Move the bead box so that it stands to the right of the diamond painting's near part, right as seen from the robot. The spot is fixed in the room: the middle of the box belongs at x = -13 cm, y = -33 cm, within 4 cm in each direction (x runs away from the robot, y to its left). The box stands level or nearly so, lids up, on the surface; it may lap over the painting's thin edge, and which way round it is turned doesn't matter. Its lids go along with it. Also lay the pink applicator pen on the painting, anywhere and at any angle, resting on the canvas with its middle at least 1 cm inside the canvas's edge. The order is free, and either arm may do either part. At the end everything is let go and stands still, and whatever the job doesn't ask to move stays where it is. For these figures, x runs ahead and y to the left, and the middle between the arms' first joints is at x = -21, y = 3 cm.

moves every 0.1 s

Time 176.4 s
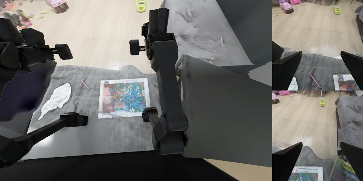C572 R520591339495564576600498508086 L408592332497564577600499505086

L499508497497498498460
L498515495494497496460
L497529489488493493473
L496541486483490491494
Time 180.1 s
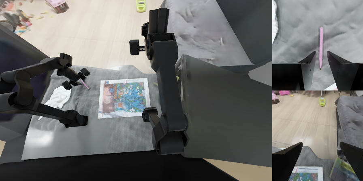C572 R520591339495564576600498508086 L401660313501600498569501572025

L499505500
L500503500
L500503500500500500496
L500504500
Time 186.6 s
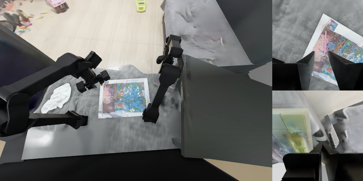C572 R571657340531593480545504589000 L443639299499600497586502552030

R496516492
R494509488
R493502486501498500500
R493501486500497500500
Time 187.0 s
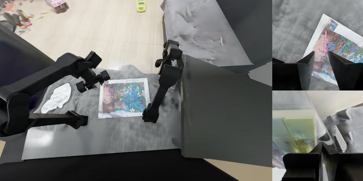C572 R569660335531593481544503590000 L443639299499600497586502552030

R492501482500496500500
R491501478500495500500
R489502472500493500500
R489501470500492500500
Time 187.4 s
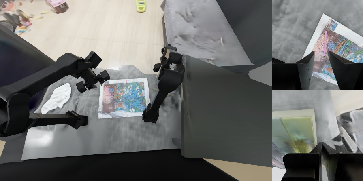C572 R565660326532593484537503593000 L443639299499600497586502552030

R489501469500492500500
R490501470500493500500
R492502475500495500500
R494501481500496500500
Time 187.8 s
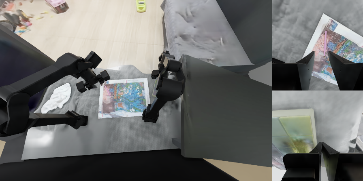C572 R562660315533593487529503596000 L443639299499600497586502552030

R498500491
R499500497
hold
hold
R499500494500498500500
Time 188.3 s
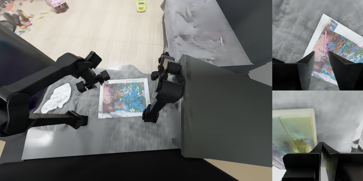C572 R561660313534593487527503596000 L443639299499600497586502552030

R497501488500497500500
R495502477499495501500
R494502471499493501500
R493502468500492500500
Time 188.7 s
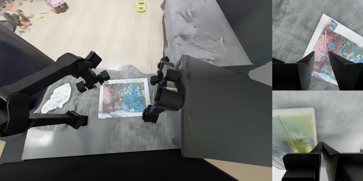C572 R559661304534593489520504598000 L443639299499600497586502552030

R494501468500492500500
R495501468500492500500
R496502468500492500500
R496502475500494500500
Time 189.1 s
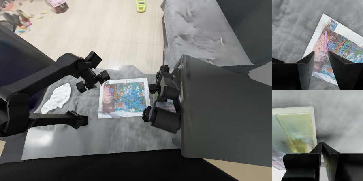C572 R557661292535593493509504600000 L443639299499600497586502552030

R498501481500496500500
R499500491
R499501496
hold
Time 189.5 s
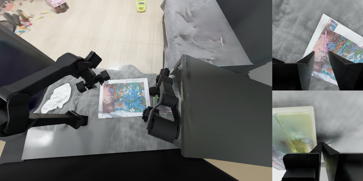C572 R557661288535593494507503600000 L443639299499600497586502552030

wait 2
R500493507
R500486514
R496470516500500500530
R491460513500500500530
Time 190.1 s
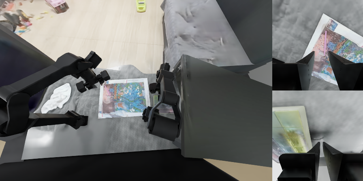C572 R556653293535593495506503600017 L443639299499600497586502552030

R491463509500500500523
R493472505
R497486503
R499495501
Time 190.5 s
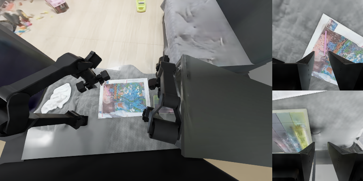C572 R554644295535593494506504600028 L443639299499600497586502552030

hold
hold
hold
hold
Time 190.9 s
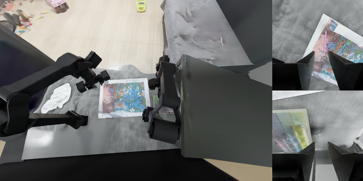C572 R554644295535593494507503600028 L443639299499600497586502552030

hold
hold
hold
hold
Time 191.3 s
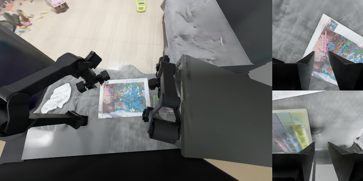C572 R554644295535593494507504600028 L443639299499600497586502552030

hold
hold
hold
hold
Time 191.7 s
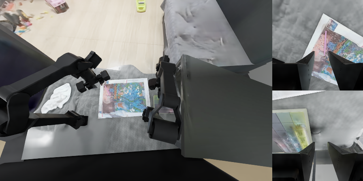C572 R554644295535593494507504600028 L443639299499600497586502552030

done
